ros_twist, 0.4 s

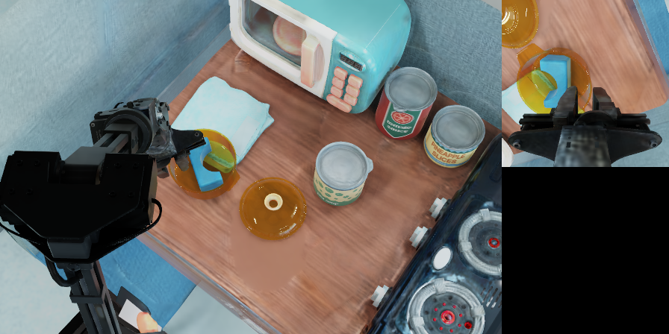R 233 170 61, 17 2 -99, -87 47 -14, 18. Camera 7 -158 900, 31 27 -91, 65 -76 0

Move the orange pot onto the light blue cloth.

twist: {linear: {x: -0.004, y: 0.002, z: -0.052}, angular: {x: 0.00, y: 0.00, z: 0.00}}
gripper: {position: 0.019}
